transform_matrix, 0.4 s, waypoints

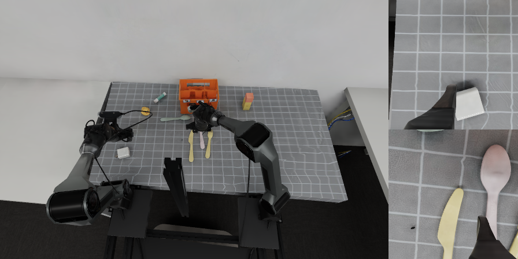R 330 -12 47, 17 2 -99, 16 -99 1, 34. L 232 333 139, 42 2 -91, 5 -100 0, 77. Camera -165 -7 941, 49 3 -87, 7 -100 1
right matrix: 0.973 0.155 0.170 0.330 0.154 -0.988 0.021 -0.012 0.172 0.006 -0.985 0.047; gripper: 0.034
left matrix: 0.905 0.050 0.423 0.232 0.047 -0.999 0.018 0.333 0.424 0.004 -0.906 0.139; gripper: 0.077

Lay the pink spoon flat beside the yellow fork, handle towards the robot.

right matrix: 0.972 0.159 0.174 0.331 0.157 -0.987 0.026 -0.011 0.176 0.002 -0.984 0.012
left matrix: 0.908 0.055 0.415 0.229 0.050 -0.998 0.023 0.335 0.416 0.000 -0.909 0.139; gripper: 0.078
